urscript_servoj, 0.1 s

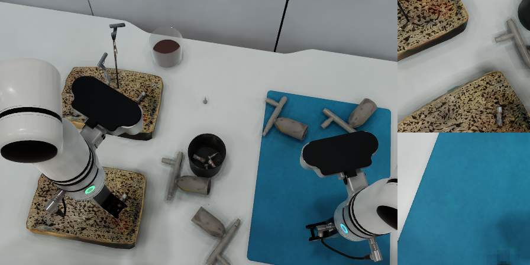R joints 54 89 -153 -81 62 61 41, 327 -160 20, 10 4 -99, 35 -94 0, 2. L joints -58 -75 159 96 -74 -56 -48, 291 190 78, 6 -3 -100, -40 -91 0, 17. Camera 114 10 775, 42 8 -90, 19 -98 0
servoj([0.9357, 1.5474, -2.6662, -1.4190, 1.0795, 1.0644, 0.7172]) # right
rq_move(246) # right
servoj([-1.0106, -1.3028, 2.7717, 1.6796, -1.2886, -0.9850, -0.8424]) # left
rq_move(186) # left

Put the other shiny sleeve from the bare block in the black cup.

rq_move(255) # right
servoj([-1.0067, -1.3028, 2.7745, 1.6822, -1.2881, -0.9876, -0.8401]) # left
rq_move(182) # left
